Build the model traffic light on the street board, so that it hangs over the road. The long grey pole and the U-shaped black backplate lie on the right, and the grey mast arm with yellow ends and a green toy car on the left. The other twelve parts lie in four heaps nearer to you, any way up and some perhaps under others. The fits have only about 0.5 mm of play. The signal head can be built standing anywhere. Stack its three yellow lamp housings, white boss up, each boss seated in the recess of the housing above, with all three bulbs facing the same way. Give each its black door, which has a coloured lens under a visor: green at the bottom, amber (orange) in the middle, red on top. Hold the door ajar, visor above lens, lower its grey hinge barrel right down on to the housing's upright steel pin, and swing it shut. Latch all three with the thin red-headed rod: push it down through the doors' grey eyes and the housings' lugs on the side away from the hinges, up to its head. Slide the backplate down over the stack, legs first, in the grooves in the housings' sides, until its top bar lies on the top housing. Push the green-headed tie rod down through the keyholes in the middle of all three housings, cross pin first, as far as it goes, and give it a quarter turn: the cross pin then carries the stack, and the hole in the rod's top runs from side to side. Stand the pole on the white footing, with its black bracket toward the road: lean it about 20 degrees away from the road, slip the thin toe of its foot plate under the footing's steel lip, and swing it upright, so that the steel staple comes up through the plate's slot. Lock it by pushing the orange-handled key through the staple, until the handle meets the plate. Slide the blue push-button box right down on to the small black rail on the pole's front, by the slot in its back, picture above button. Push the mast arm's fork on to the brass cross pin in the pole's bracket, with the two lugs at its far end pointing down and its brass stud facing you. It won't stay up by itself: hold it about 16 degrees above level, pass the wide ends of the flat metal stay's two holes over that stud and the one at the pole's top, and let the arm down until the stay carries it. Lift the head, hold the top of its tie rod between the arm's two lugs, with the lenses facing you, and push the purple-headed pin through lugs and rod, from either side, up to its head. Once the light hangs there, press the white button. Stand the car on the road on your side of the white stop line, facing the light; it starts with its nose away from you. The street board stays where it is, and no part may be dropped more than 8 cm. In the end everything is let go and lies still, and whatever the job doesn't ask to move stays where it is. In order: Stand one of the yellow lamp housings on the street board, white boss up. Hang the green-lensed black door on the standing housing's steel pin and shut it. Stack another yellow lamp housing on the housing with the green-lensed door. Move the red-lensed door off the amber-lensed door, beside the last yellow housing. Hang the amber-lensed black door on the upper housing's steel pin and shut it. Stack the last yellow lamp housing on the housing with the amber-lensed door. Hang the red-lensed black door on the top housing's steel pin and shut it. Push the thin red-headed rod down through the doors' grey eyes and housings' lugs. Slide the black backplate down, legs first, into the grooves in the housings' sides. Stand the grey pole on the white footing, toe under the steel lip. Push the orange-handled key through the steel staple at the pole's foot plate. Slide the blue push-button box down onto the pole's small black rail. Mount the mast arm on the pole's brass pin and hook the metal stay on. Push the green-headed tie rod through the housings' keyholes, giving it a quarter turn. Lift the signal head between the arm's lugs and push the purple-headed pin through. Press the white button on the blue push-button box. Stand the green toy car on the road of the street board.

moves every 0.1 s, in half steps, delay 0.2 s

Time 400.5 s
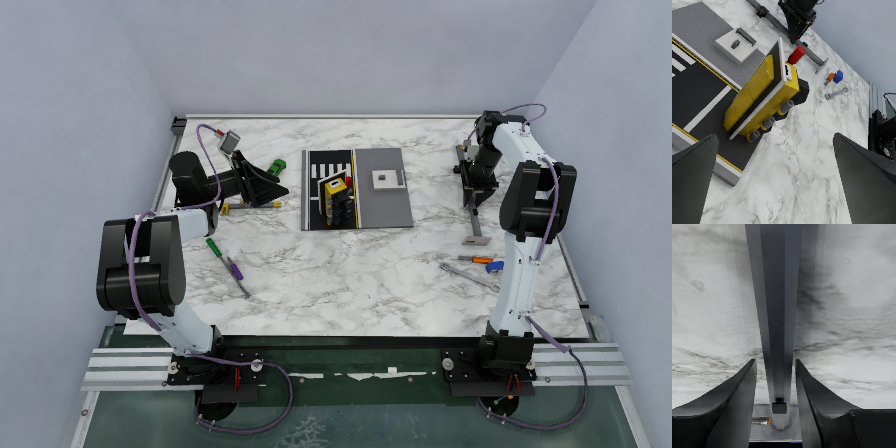C560 R596708384501600496600499498018 L472665372591504540535441427085

R502498499500500500482
R502498499500500500482
R502474499
R502450499
R501424497
R501402502
R501418502
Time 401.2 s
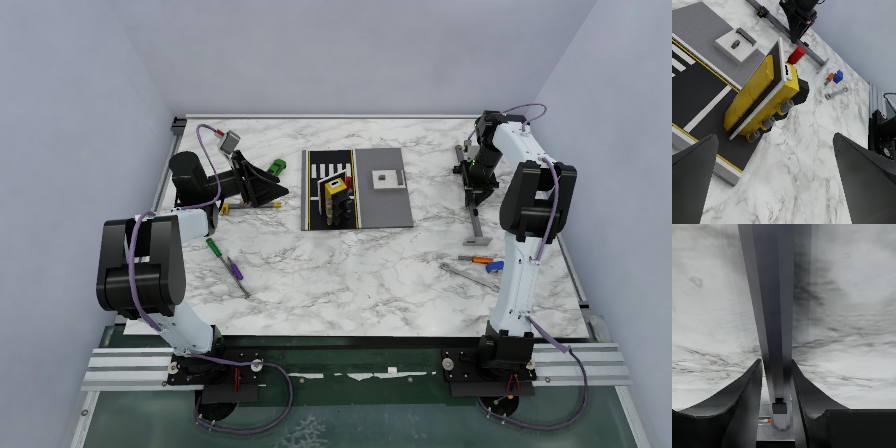C560 R596705383501600495600499498018 L472665372591504540535441427085

R500444496
R499470489
R500476491
R500478500
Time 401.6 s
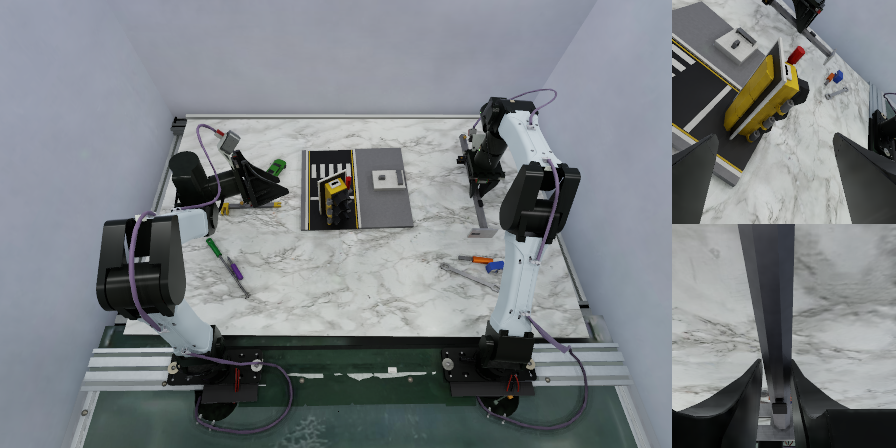C560 R596698384501600495600499498018 L472665372591504540535441427085

R501478502
R500480504
R501484506
R502488504
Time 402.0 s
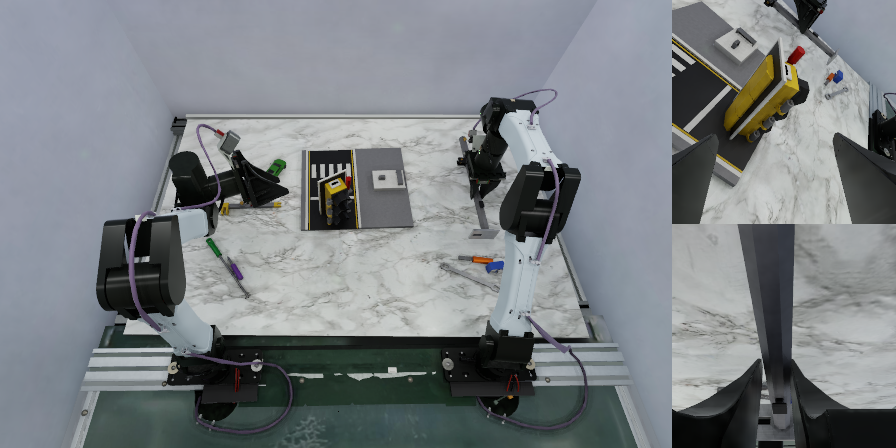C560 R596697383501600495600499498018 L472665372591504540535441427085

R501492502
R501496502
hold
hold
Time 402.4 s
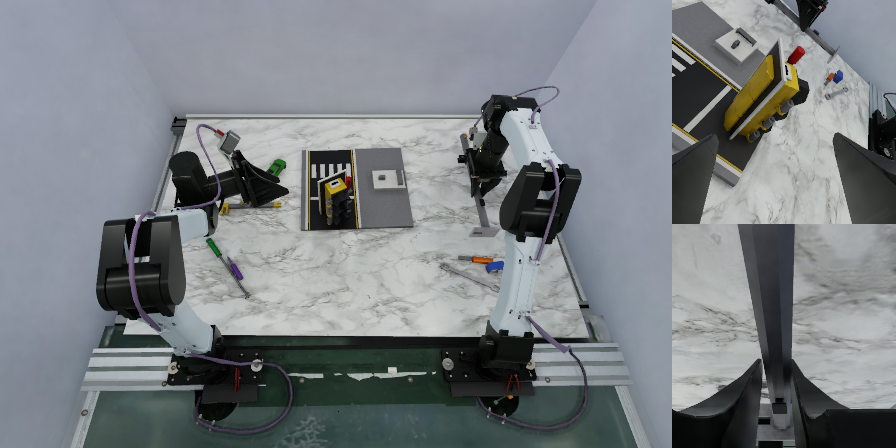C560 R596696384501600496600499498018 L472665373591504540535441427085

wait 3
R493472523520504495490 L510486522505500502500
R485446547539508488490 L521472543511500504500
R463392574570512484490 L544454581518504505500
R438344592594514483490 L566454608521506506500
R415312599615516491490 L590486621513510505500
R403300607628518498490 L602516622504510503500
R403324598627518509490 L605556611495510503500
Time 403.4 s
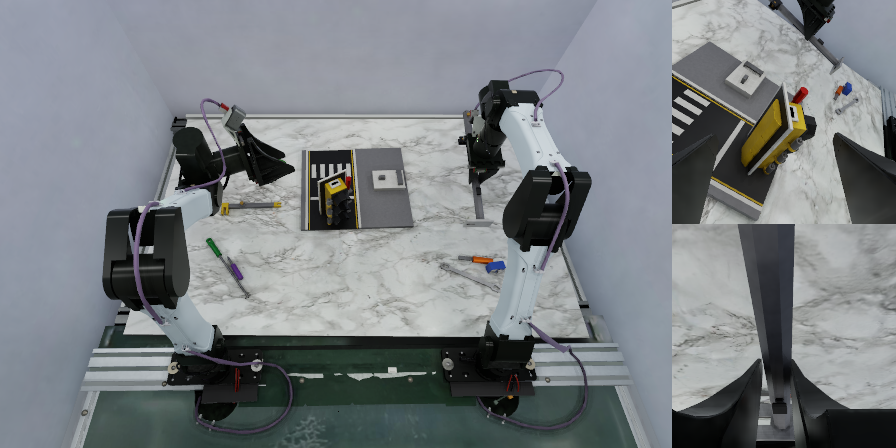C560 R589679391509596528600492495018 L479653387593499537532454417085

R407344596624518517490 L605582602490508503500
R413380587614516525490 L599606581487508504500
R418396578608514530490 L592618566483508506500
R425416565598512532490 L575610544485506505500
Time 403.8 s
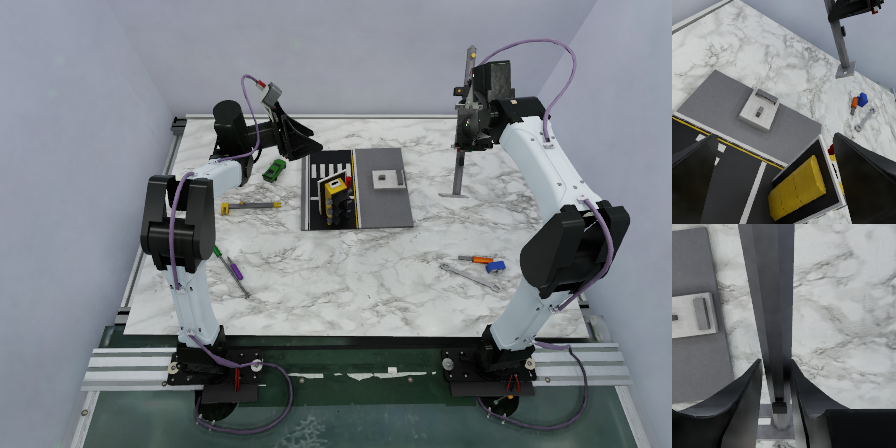C560 R573658397507570571600499490018 L495660403595500530527455415085

R431426556592510533490 L561598528485506505500
R443434548583508533490 L537568513491504504500
R451440541574506533490 L521540507495502503500
R458442538567504532490 L513522505
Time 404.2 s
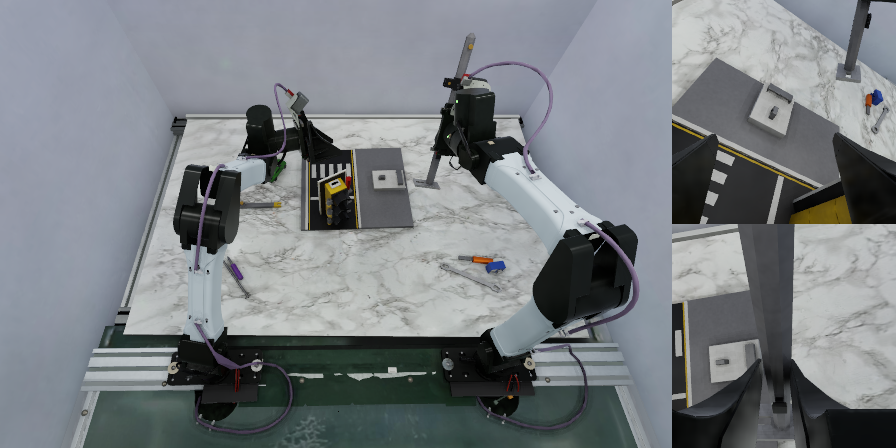C560 R562658400503546589599512491018 L505674409596503527525449418085

R463444534561504530490 L511514504
R465446528559504529490 L511516504
R468454525553502527490 L512516501
R470464521548502526490 L511518499
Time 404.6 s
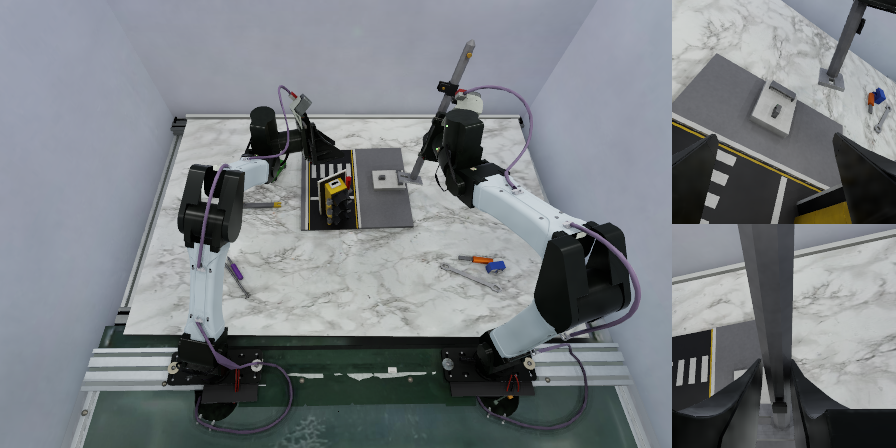C560 R557659402500529596597522493018 L505674409596503527525449417085

R475476521540502523490 L510520497
R477486520535502521490 L506514499
R477500518530500521490 L502506499
R478506515527500518490
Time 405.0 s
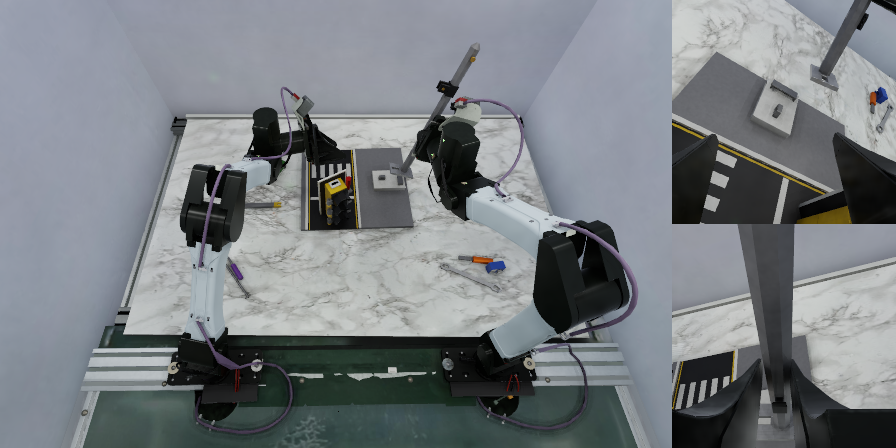C560 R554658404498516599596529497018 L506677409596504527525449418085

R482506513526500516490 L498494501
R481502511523500515490 L498494501
R483498511523500515490 L498494501
R486498509523500515490 L498494501
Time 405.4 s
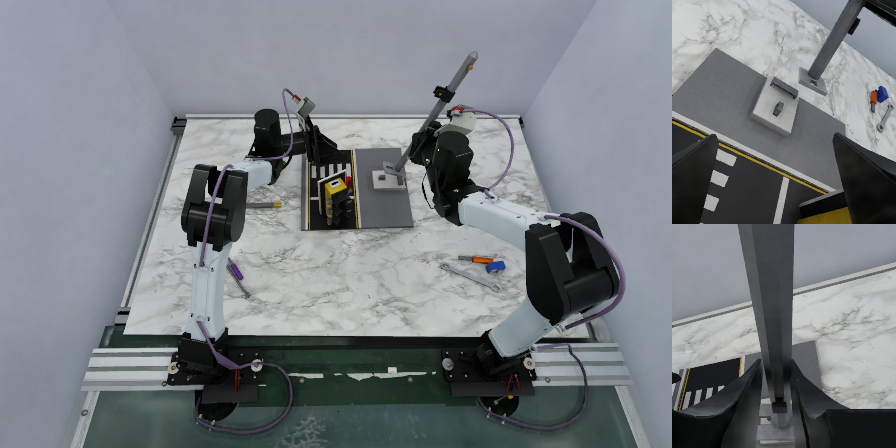C560 R552661405498511599594533498018 L507678409596505527525448418085

R488498508523500515490 L498494501
R487502506520500515490 L498494501
R487504504520500513490 L498496501
R491508504520498513490 L500496500
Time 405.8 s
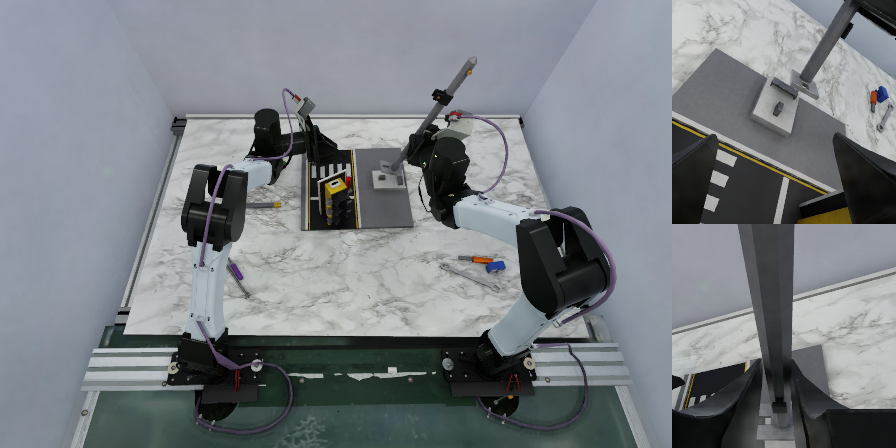C560 R551663405498507600594535500018 L507677409596505527525448418085

R495514503517500512490
R499520503516500510490
R499520503513500509490
R501524502511500508490
